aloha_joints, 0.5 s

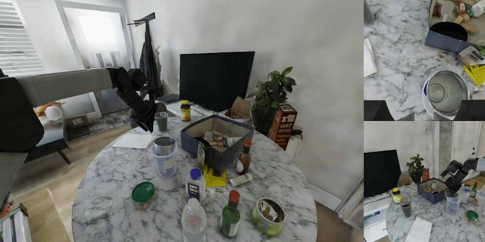R joints 12 131 129 -60 9 3, 509 87 221, 50 -4 -87, 9 -99 10, 29. Camera 224 -354 511, 67 59 -45, 64 -77 -5
[0.215, 2.279, 2.259, -1.049, 0.151, 0.059, 0.39]

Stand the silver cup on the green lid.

[0.195, 2.405, 2.269, -0.926, 0.165, 0.034, 0.39]
